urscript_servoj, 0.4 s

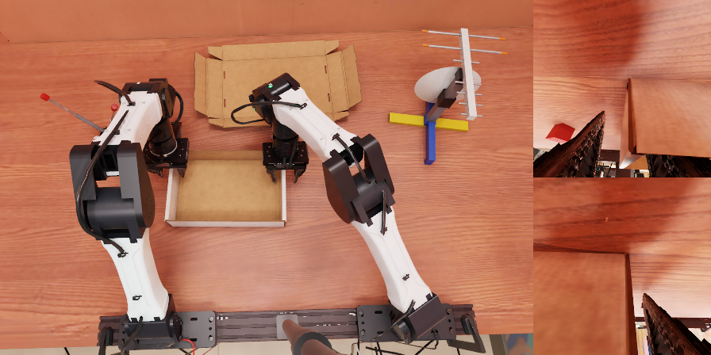R joints 30 149 128 -93 -13 28, 332 -13 23, -42 0 -91, 0 -100 -1, 44. L joints 0 128 93 -72 -2 -1, 354 257 30, -28 3 -96, 1 -100 -3, 45. Camera 38 30 885, 33 0 -95, -3 -100 -1
servoj([0.5306, 2.6004, 2.2334, -1.6181, -0.2297, 0.4905]) # right
rq_move(132) # right
servoj([0.0014, 2.2297, 1.6314, -1.2512, -0.0324, -0.0237]) # left
rq_move(129) # left

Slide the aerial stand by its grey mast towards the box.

servoj([0.5278, 2.3650, 2.2136, -1.6018, -0.2211, 0.5097]) # right
rq_move(130) # right
servoj([-0.0024, 1.9727, 1.6134, -1.2667, 0.0001, -0.0056]) # left
rq_move(130) # left
